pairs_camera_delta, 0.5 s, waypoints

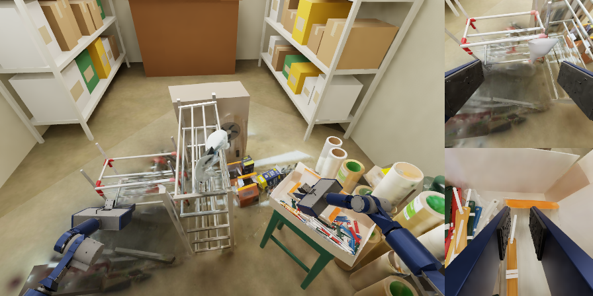R 330 195 916, -24 10 96, 74 -63 25, 21. L -398 233 833, -2 -1 100, 100 3 2, 86. Base. Camera 1243, 2 -73 -68

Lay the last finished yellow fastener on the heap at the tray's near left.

R: position x=+1 y=+10 z=+10 rotation rx=-0.2 ry=+0.0 rz=+0.0 grip=-1 | L: position x=+0 y=+0 z=+0 | base forward=+0 left=+0 turn_left=+0.0
